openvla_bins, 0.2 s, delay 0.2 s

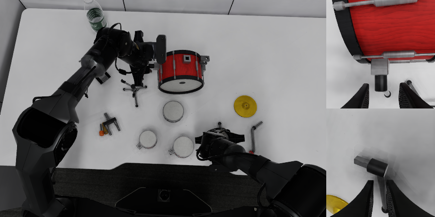R 194 95 847, 33 0 94, -94 9 33, 12. L -49 -138 815, 30 10 95, 1 99 -11, 31. Camera 864, 0 -27 -96

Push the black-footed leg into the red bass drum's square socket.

128 128 128 128 128 128 32 129 129 128 128 128 128 78
